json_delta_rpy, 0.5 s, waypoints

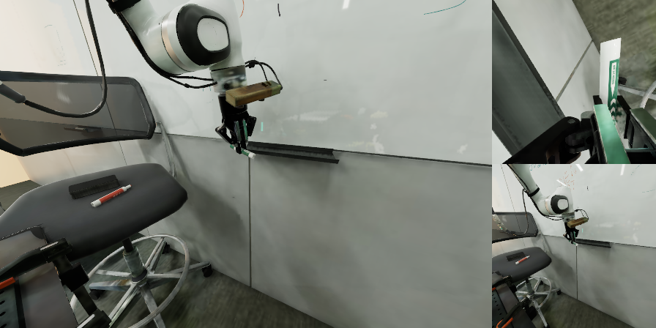R 624 -22 161, 20 1 -98, -94 28 -19, 17. Camera 249 -316 302, 75 55 -38, 59 -81 -2

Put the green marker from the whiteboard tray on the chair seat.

{"arm": {"position": {"x": -120.3, "y": 159.2, "z": -37.5}, "rotation": {"roll": 2.8, "pitch": 5.4, "yaw": -33.7}, "grip": 0.00}}
